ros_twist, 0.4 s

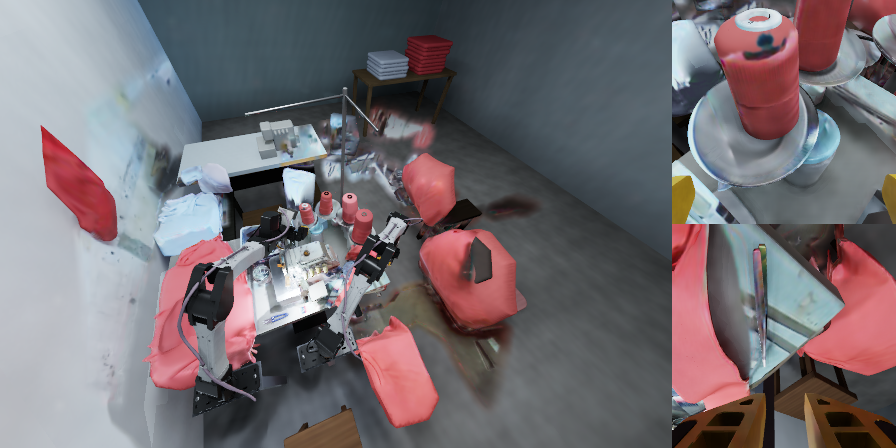R 248 -523 122, -22 18 -96, -74 -67 4, 19. L 501 -178 239, 57 -64 -51, -72 -69 6, 93. Camera -83 -173 976, 57 -20 -80, -32 -95 0

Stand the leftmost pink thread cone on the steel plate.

right_twist: {linear: {x: 0.000, y: 0.000, z: 0.000}, angular: {x: 0.00, y: 0.00, z: 0.00}}
right_gripper: {position: 0.020}
left_twist: {linear: {x: 0.011, y: -0.003, z: 0.017}, angular: {x: -0.01, y: -0.05, z: 0.03}}
left_gripper: {position: 0.094}
